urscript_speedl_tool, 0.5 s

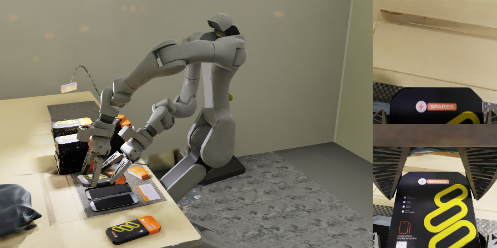R -323 800 1590, -68 59 -44, -54 0 84, 101. L -385 794 1550, -31 93 -21, -54 1 84, 98. Base. Camera 887, 0 34 94, 100 0 0

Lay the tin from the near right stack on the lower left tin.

speedl(in_tool([0.013, 0.000, -0.026, 0.04, -0.01, -0.02]), a=5) # right
rq_move(3) # right
speedl(in_tool([-0.001, 0.000, 0.001, 0.00, 0.00, 0.00]), a=5) # left
rq_move(69) # left
set_base([0.000, 0.000, 0.000])
